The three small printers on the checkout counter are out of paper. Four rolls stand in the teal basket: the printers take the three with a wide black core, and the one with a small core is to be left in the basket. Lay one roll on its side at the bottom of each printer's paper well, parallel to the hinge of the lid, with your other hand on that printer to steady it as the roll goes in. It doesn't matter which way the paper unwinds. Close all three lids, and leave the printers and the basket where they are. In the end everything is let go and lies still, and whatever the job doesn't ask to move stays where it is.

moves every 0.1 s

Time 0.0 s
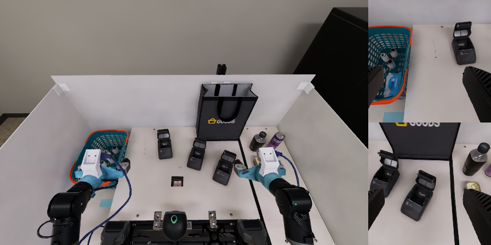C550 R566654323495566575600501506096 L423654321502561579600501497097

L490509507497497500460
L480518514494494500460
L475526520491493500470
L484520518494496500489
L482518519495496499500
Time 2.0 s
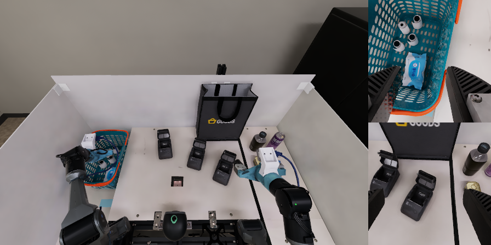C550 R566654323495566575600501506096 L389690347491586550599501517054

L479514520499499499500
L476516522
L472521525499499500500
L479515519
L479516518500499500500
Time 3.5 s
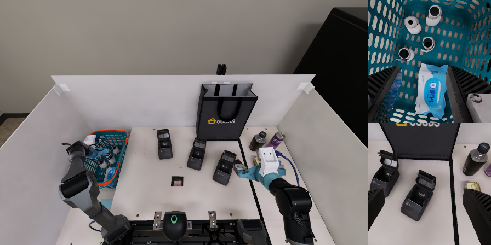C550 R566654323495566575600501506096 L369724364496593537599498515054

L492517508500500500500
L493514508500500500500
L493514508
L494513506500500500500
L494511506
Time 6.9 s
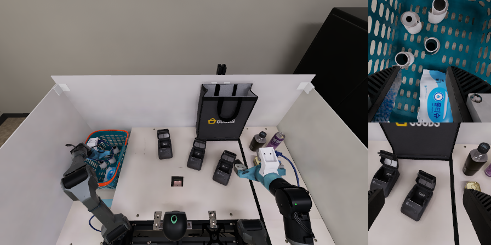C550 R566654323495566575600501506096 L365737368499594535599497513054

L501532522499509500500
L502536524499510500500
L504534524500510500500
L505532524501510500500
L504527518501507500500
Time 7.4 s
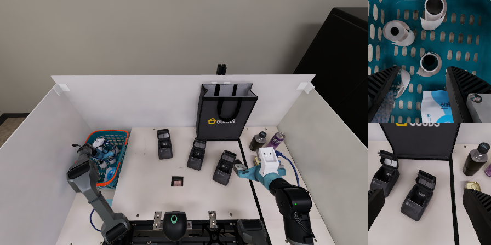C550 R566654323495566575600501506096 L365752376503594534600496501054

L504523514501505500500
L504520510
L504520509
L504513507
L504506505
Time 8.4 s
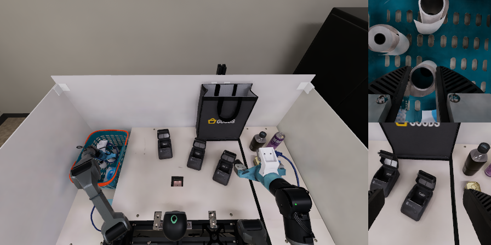C550 R566654323495566575600501506096 L365760379504594534600496499027

L503499502500501500474
R489503504500493498460 L503484501
R478505508501485497460 L504469499
R481505508501486497472 L504470499
R480504510500486497491 L504464494
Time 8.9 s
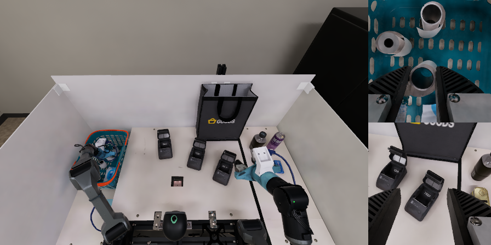C550 R561656324487566574598499519055 L365753379504593536600496499027

R480504510499486497500 L505462489499500500490
R478504511498485497500 L505458484500500500490
R483502508499488498500 L505471486
R482501508500488498500 L505471487500499498490
R480500509500486498500 L507468487502497498490
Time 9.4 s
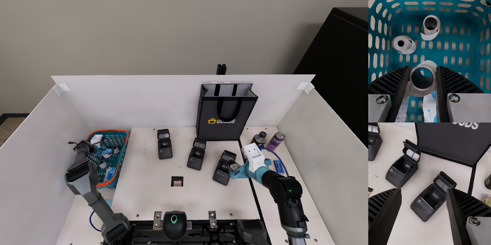C550 R554659327477570568594497535054 L365739377502592539600498499027

R477500511500484498500 L509461486504496497490
R483498508501488499500 L507470490503497498490
R482498508501488499500 L507469491504497497490
R480499509501487499500 L509466490505496497490
R476500511501484499500 L510460489506495497490
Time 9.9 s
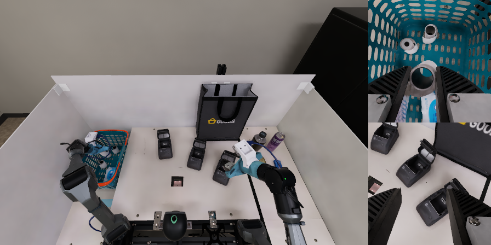C550 R546661330467572560586497552054 L366725374501589546600497504027

R482498508501488500500 L508470492505496497490
R481498508502488500500 L508469492505497497490
R479499509502486501500 L510467490506497497490
R476500511502484501500 L512461489507496497490
R482498509502488501500 L510470492505497498490
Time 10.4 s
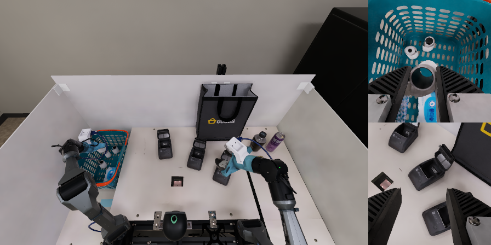C550 R538664333455573552574498567054 L367710372499584555599495509027

R481498509502488501500 L514471492506497496490
R478499510502486501500 L520471491506497494490
R474499511503484502500 L525466489508497493490
R472500511503483503500 L533467490508498491490
R471501511503483503500 L538471491507499489490
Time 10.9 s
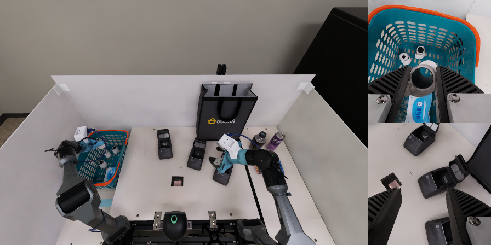C550 R530666337445572542560500580054 L374696369501577564598488513027

R471500512504483504500 L543476491507500487490
R471500512505483504500 L547482492505501486490
R470500512505483505500 L550487492504502486490
R470500512505483505500 L552489493504503485490
R478498509504488504500 L540493495502503489490
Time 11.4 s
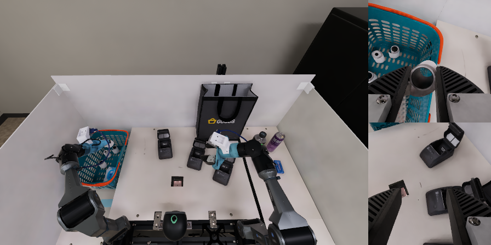C550 R519669342433568530540500591054 L390689366513571569595471512027

R478498509505489505500 L540493495502504489490
R475499510505488506500 L544493495502505488490
R471500511506486507500 L551492494503505486490
R479499509505490505500 L540494495502504489490
R478498509506490506500 L540493494502505488490
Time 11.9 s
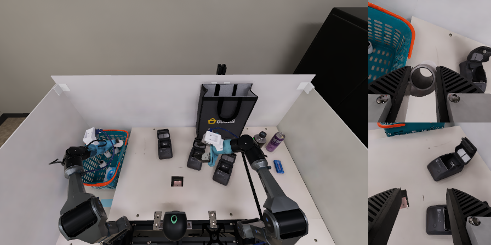C550 R511672345425563521526498597054 L403686364524566571591459508027

R474499510506488507500 L544492494502506487490
R469500512507486508500 L551491493502507485490
R477499509506490506500 L541493494501506489490
R477498509507491507500 L541493493501506489490
R473499510507490509500 L544492492501507487490
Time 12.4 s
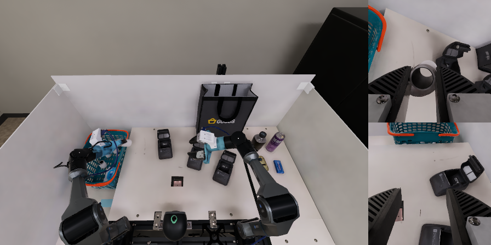C550 R501674349418555514512493599054 L417683363536559572584446502027

R468500512508488510500 L551490492501508485490
R476499508506492507500 L539492493500506489490
R476499509508492508500 L540492492500507488490
R472499510509491509500 L544492492500508487490
R467500513511490511500 L551491491500510485490
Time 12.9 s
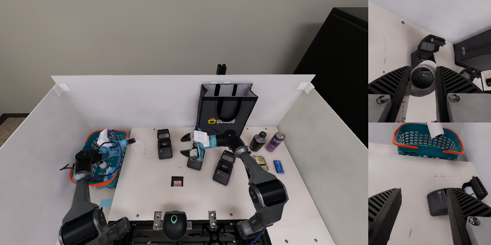C550 R491677354411546507500485599054 L431679361549552570575434496027

R476498509508493508500 L554489490499511484490
R487495505505496505500 L554488489499511484490
R495493501503498503500 L550489489498511485490
R497492500502499502500 L550489488498512484490
R497493499 L548489488497512485490
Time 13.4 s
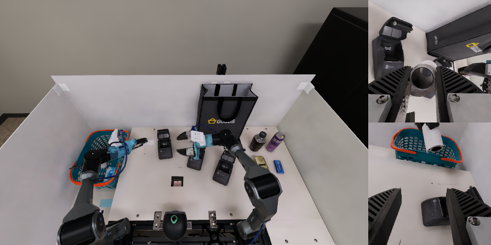C550 R487678356409542506498480598054 L449675358566542563560421489026

R497494499 L545491489497511486490
R497494499 L533495491497509489490
R498494499 L528497492496508491490
R498494499 L526498492496508491490
R498494500 L526498492496508492490
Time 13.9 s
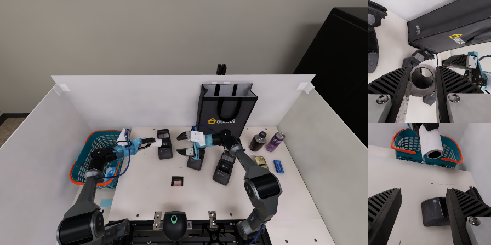C550 R487678356409542506498480598054 L459673357575535556549414487026

R498494500 L523497492497507493490
R498494499 L520497492497506494490
R498494499 L518497492498506494490
R498494500 L518497492498506494490
R498494499 L517498492498506495490
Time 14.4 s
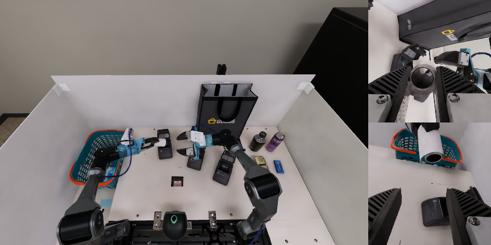C550 R487678356409542506498480598054 L464671356579531553544411487026

R498494499 L517499492498506495490
R498494500 L515499492498506496490
R498494500 L512500492498505497490
R498494499 L510500492498504497490
R498494499 L508500493498504497490
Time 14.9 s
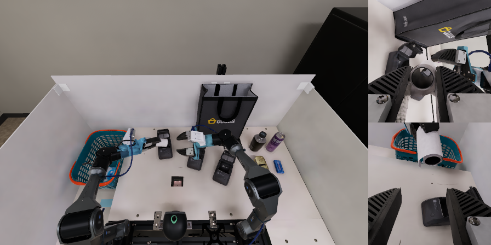C550 R487678356409542506498480598054 L466671356581530551542410487026

R498494499 L508500493498504498490
R498494500 L508500493498504498490
R498494499 L508500493499504498490
R498494499 L508500493499504498490
R498495499 L508500493499504498490
R498495499 L508500493499504498490
R498495499 L508500493499504498490
R498495499 L508500493499504498490
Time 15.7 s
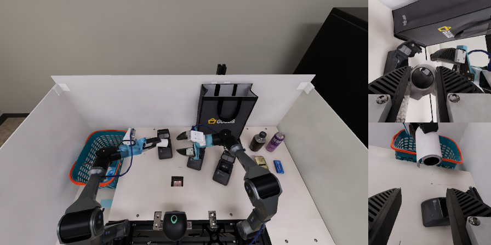C550 R487677356409542506498480598054 L467671355581530550541410487026

R498495499 L506500494499503499490
R498496499 L504501496
R499496499 L502501498
R499496500
R499497500
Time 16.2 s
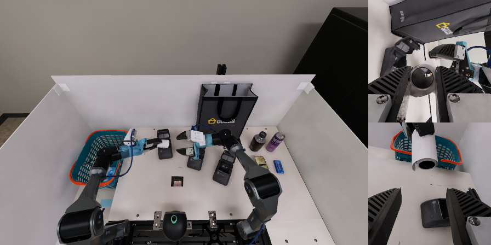C550 R486677356409541506498479598054 L468671354583529548540409487026

R499497499
R499498499
hold
R500498499
hold
R500498499
hold
R500498499
hold
R488495498501498499500
R477492496501496498500
R469491495501495497500
R468495495501496495500
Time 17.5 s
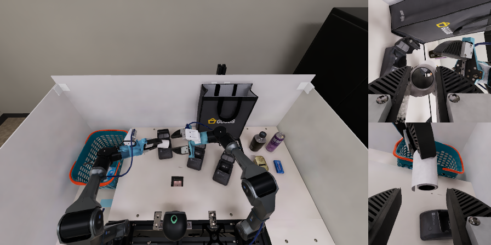C550 R478672355409541502492477597054 L468671354583530548540409487026

R472499498501498495500
R476500499501500496500
R481500500501501497500
R484500501
R491502503
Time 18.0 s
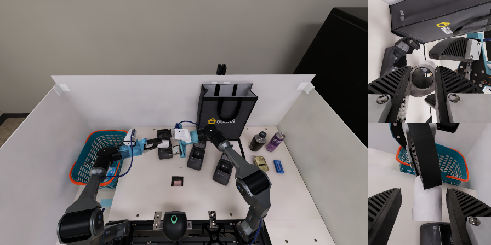C550 R469669353410543500488476596054 L468671354583530548540409487026

R496504504
R500506505
R501506505
R500505504500502498460
R500505504500502498460
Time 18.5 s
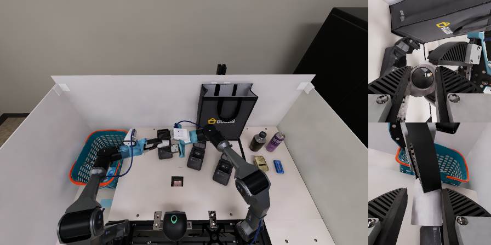C550 R468669353410543501489476596032 L468671354583530548540409487026

R501505504500502498461
R500506501500500498476 L499499502
R500506501500500498477 L499499502
R500506501501500498478 L499499502
R501506501501500498478 L499499501
R501506501 L499499502500500500527
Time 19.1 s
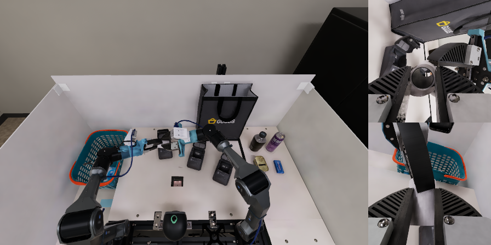C550 R468669354410543502491477597023 L468671354583530547540409487028

R500506501 L499499501500500500527
R500506501 L499499501500500500522
R501506501 L499499502501500500505
R501506501 L499499502
R501506501
R501506501
R501517511502501495490 L495508504500498504500
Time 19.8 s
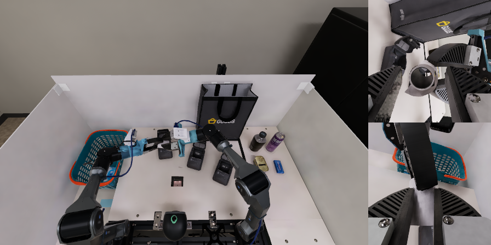C550 R468670354410544502490476597022 L468671354583530548540409487052

R502528521503503491490 L491517507500495509500
R502535529504504489490 L487524510500494513500
R503536533504505489490 L485530511500493515500
R504536535504505489490 L485531510500494516500
R504534534505505490490 L485531510500494516500
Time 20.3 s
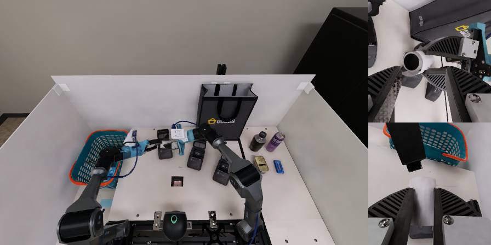C550 R469684363418556505488474596022 L464680357574541553554417489052

R503533533505505490490 L484532510500494516500
R503533534506505490490 L483533511500494517500
R502532534506505491490 L483534511499495517500
R500533532505504491490 L482539512499495519500
R498534529505504492490 L481543514499496520500
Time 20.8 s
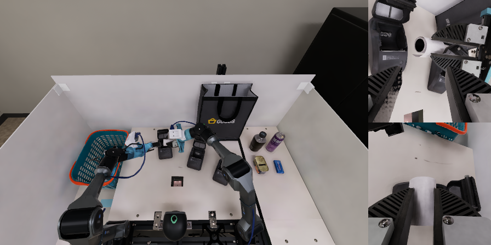C550 R470699375427567512488470595022 L459692361561556556571431491052

R497525521503503494490 L484535511499496516500
R494523517503502496490 L489534511499499514460
R493521515502501497490 L494532511499500513460
R492520515503501497490 L497531511499501512461
R495514511502501498490 L496522509499500509480
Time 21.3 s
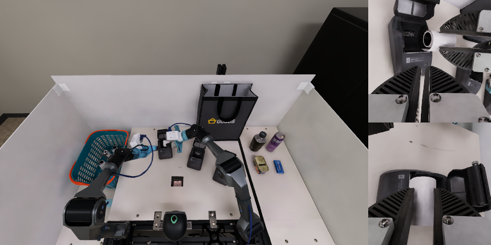C550 R468710380431571513486469594022 L458705364551566555582443493002

R497506508 L498517508500501507500
R499500506 L500513508500501506500
R499497505 L501512508500501506500
R500497505 L500511508500501505500
R500497504 L499509508500500505500
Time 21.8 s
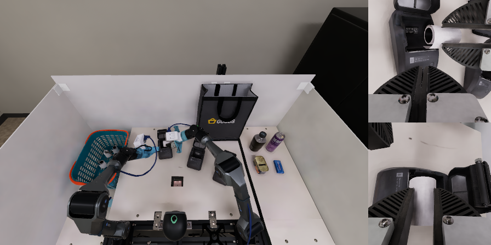C550 R468711381432572513485469594022 L459710366549570552585448491000

R500497504 L499509508501500504500
R500497504 L500508507501500504500
R500497504 L500508507501500504500
R500497504 L499506507501500503500
R500498504 L497503506501500503500
